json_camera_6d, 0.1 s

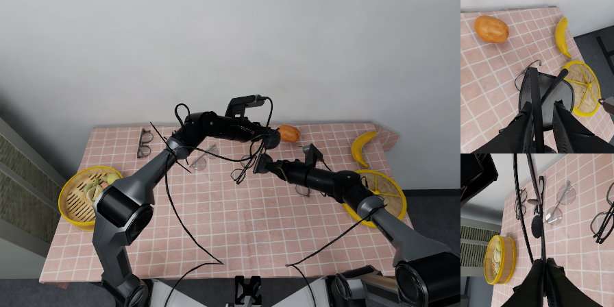R 118 38 815, -72 -18 67, 59 36 72, 3. L 91 -57 812, 71 6 70, 70 3 -71, 17. Camera 923, -1 -56 -83
{"right": {"position": [0.118, 0.038, 0.815], "rotation": [0.374, -0.915, 0.154, 0.589, 0.363, 0.722], "gripper": 0.003}, "left": {"position": [0.091, -0.057, 0.812], "rotation": [0.057, -0.998, 0.020, 0.701, 0.026, -0.713], "gripper": 0.017}}

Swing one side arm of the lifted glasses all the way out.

{"right": {"position": [0.114, 0.046, 0.814], "rotation": [0.225, -0.974, 0.014, 0.654, 0.162, 0.739], "gripper": 0.000}, "left": {"position": [0.082, -0.041, 0.786], "rotation": [0.074, -0.992, 0.104, 0.691, -0.024, -0.723], "gripper": 0.017}}
